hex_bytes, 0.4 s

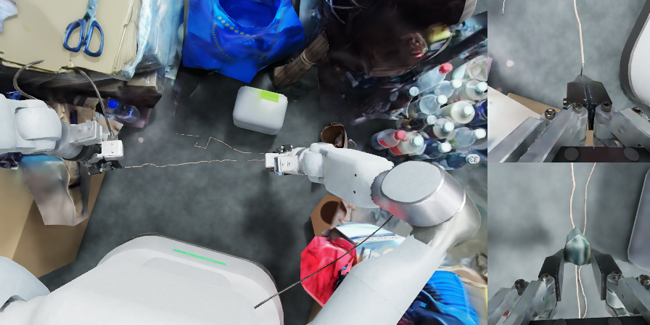R 101 1121 82, -32 94 11, -5 -13 99, 27. L -335 911 43, 21 96 -21, 15 -24 -96, 2. Camera 1203, 0 100 6, 100 0 0

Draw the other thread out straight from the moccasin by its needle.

AC18107F77F5841812FFF800800800800800800FFF
